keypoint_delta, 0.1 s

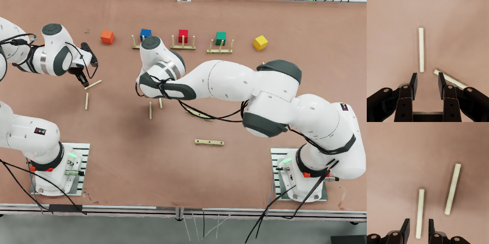R -96 1099 627, 1 100 -1, -98 1 -22, 28. L -447 1096 686, 0 100 0, 56 0 -83, 35. Camera 1169, 1 91 40, 100 -2 0

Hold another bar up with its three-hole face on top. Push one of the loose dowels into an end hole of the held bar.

R515486478519497495516501477 L500500500502500496497500503
